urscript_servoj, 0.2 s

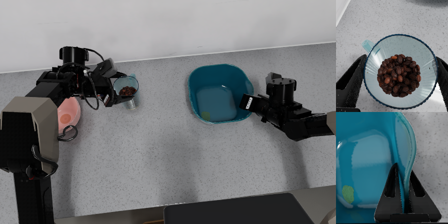R joints 9 113 -46 -31 0 24, 442 -256 63, 70 16 -70, -12 -93 -34, 9. L joints -9 137 -112 29 -50 51, 500 144 110, 23 -80 -55, -96 -28 -1, 84. Camera 130 44 728, 39 -4 -92, -10 -100 0
servoj([0.1502, 1.9636, -0.8049, -0.5368, -0.0029, 0.4275]) # right
rq_move(233) # right
servoj([-0.1580, 2.3840, -1.9573, 0.5043, -0.8743, 0.8954]) # left
rq_move(41) # left

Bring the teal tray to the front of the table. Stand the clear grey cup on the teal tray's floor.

servoj([0.1541, 1.9526, -0.8061, -0.5246, -0.0118, 0.4238]) # right
rq_move(255) # right
servoj([-0.1603, 2.3643, -1.9560, 0.5236, -0.8757, 0.8917]) # left
rq_move(62) # left
